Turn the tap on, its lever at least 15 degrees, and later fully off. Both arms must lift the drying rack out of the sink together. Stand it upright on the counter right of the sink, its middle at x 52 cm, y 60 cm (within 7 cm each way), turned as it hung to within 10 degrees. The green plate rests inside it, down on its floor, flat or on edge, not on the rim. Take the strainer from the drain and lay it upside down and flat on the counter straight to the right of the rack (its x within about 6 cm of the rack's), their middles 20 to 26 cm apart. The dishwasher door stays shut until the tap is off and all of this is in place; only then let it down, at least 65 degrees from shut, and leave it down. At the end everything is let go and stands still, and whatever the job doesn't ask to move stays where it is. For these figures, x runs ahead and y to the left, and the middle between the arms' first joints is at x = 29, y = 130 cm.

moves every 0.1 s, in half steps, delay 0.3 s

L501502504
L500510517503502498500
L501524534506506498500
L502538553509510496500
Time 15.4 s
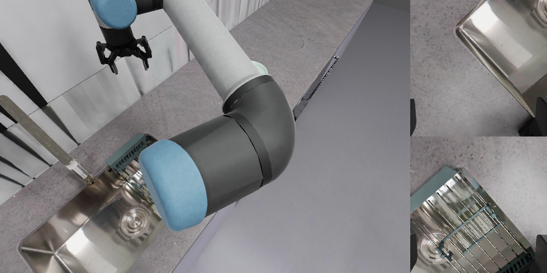C556 R440621394501600502598499520085 L349620274499600503599501517085

L506552568512514496500
L511562582515516494500
L516572591518520494500
L522578596520522493500
L528584597521524492500
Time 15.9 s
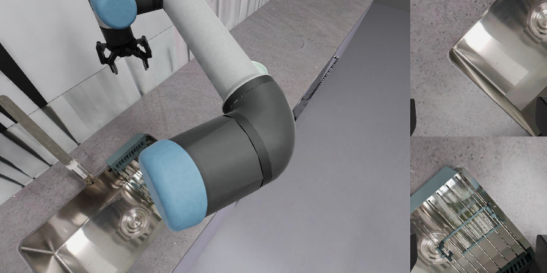C556 R440621394501600502598499520085 L349627285501599511599498511085

L535586594523526490500
L543588590526528491500
L550588583526528491500
L557586572526530491500
L561582562525530494500
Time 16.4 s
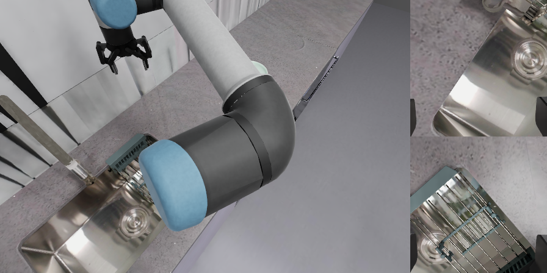C556 R440621394501600502598499520085 L355645309511595529599491489085

L567578550525530494500
L569572538525530494500
L569566526525530494500
L569558516525528494500
L568550507524526495500
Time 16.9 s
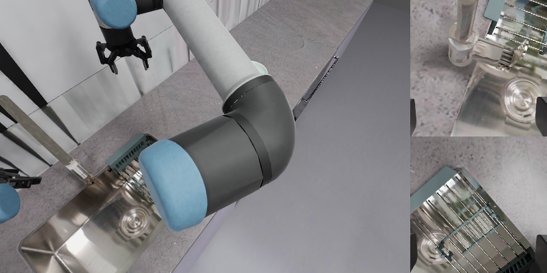C556 R440621394501600502598499520085 L367661323523587544594491467085

L563540498521524494500
L557534492518522497500
L549528488515518496500
L542522489512516499500
L532516489509512498500
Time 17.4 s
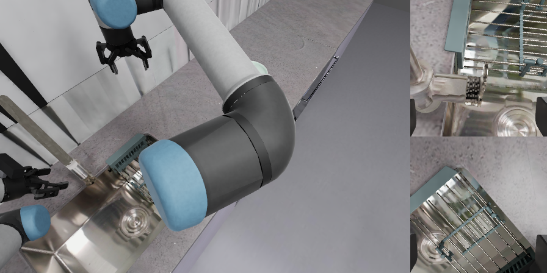C556 R440621394501600502598499520085 L383672326538575554584497446085

L520512490504508499500
L510510493
L505506494
L504506495
L504506495
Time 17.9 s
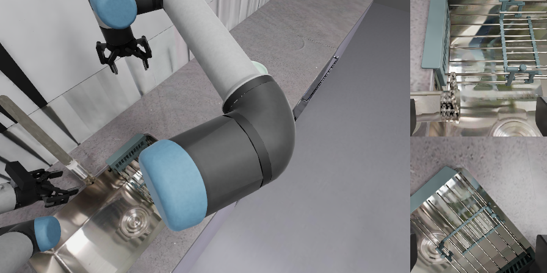C556 R440621394501600502598499520085 L389675324543571556579500439085

L503506498
L503504498
L503504498
hold
hold
hold
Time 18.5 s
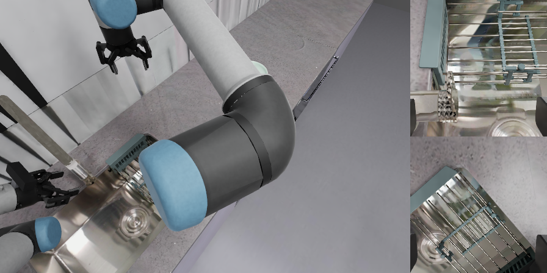C556 R440621394501600502598499520085 L389675324543571556579500439085

hold
L504508505
L508514511
L514522515
L514522515
L514524515
L514522515
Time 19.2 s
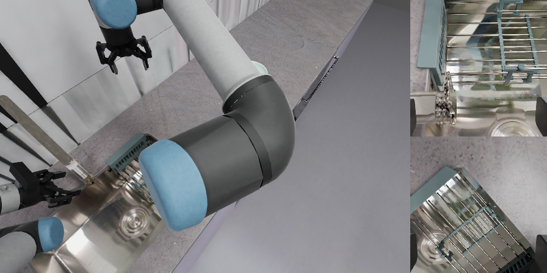C556 R440621394501600502598499520085 L390677326544571556579500438085

L515522516
L515522516
L515524516
L515522514
L518522511
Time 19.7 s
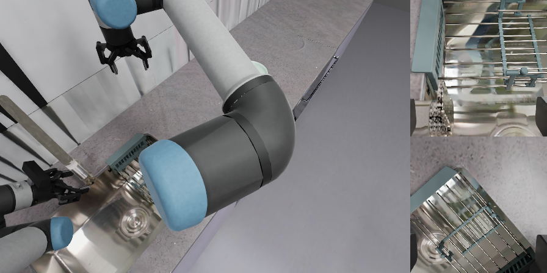C556 R440621394501600502598499520085 L393682329544571556579500438085

L520520510
L519518506
L517514500
L514512495505500506500
L511512494508500511500
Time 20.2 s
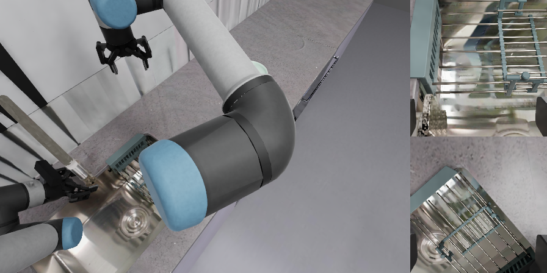C556 R440621394501600502598499520085 L398687332544571556579500438085

L506514495512500516500
L506516495512498516500
L506518495513500518500
L505516496513500518500
L503516498513500518500
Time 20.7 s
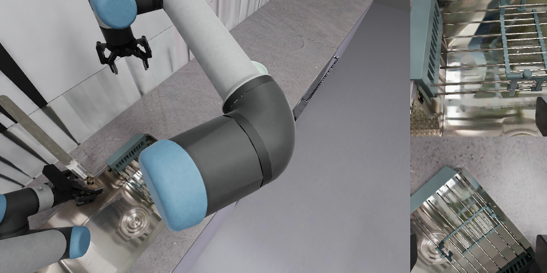C556 R440621394501600502598499520085 L400690331538571559579509439085

L503516498515500516500
L505518496515500516500
L504518495513500518500
L495504494508500511500
L488490494
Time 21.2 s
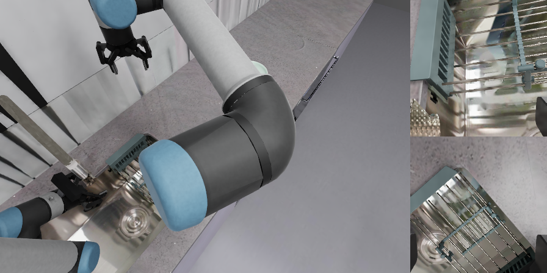C556 R440621394501600502598499520085 L401694330528568568576528441085

L484478489
L488478487499500498500
L488476484498498497500
L490476483496498495500
L493476480493492490500
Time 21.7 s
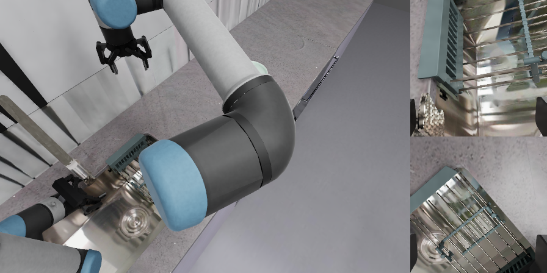C556 R440621394501600502598499520085 L400693328525567570574533442085

L496476481489488486500
L501478482484482479500
L504480482481480474500
L506482485480476473500
L506480485480476473500
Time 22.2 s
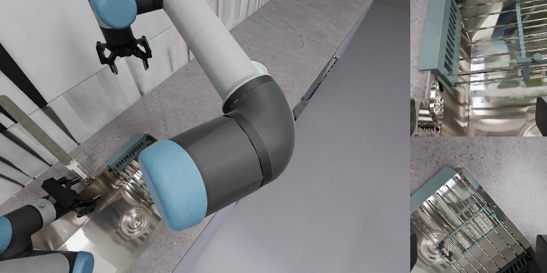C556 R440621394501600502598499520085 L399687324527569567581522445085

L508480487480476473500
L508480487480476473500
L509480488480476473500
L508480487479476476500
L509480488481476474500
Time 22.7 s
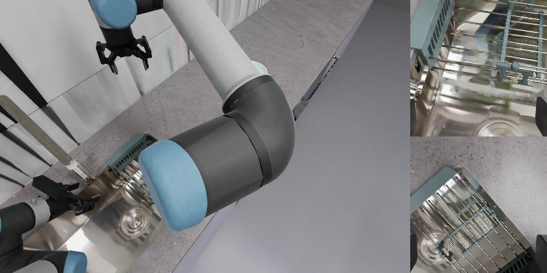C556 R440621394501600502598499520085 L401684320530574560591497458085

L506482488482478476500
L504488495489486486500
L500492500496494495500
L498496504
L498496504
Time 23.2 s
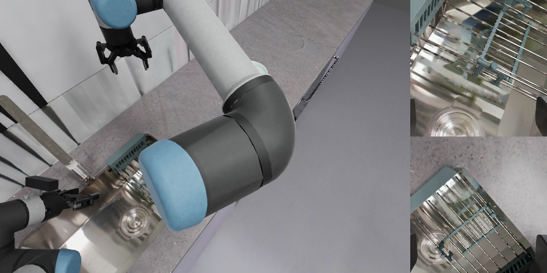C556 R440621394501600502598499520085 L403681317535577554594473478085

L498496501
L498496501
hold
hold
hold
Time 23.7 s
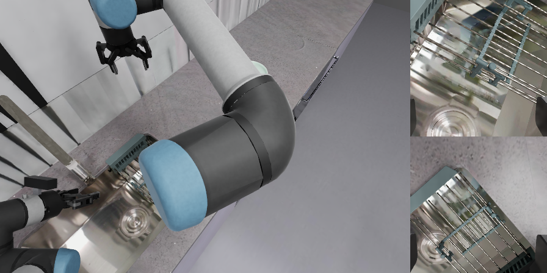C556 R440621394501600502598499520085 L403680317534577554594473478085

L501500502
L505506504498496497500
L513512508492492493500
L520520510489486488500
L527526512486482488500
L532532516484478485500
L539536516481476484500
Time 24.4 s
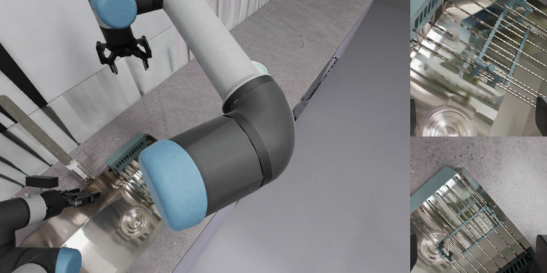C556 R440621394501600502598499520085 L404682318535577553594469484085

L544542515480472483500
L546544515478470484500
L550548513477466482500
L551548512477466482500
L553548508477464482500
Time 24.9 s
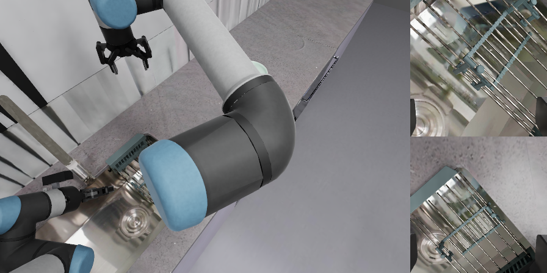C556 R440621394501600502598499520085 L413690322534580549590457508085

L552548506477464482500
L552546503478464484500
L551546502481466484500
L547542500483468488500
L543540498483470488500
